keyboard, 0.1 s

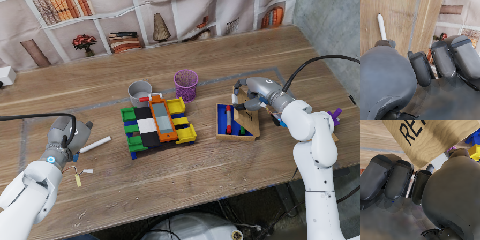R 183 726 563, -45 88 17, -15 12 -98, 34, tips -36 -148 228, -32 -190 229, -10 -145 131, 11 -149 125, 27 -153 115. L -291 694 399, -37 84 39, 21 -34 92, 33, tips -29 144 235, -29 185 235, -4 146 139, 19 148 135, 33 153 123. Camera 875, 0 83 55, 100 0 0

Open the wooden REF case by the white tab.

R> d9 r5 s1 j4 x6 L> z2
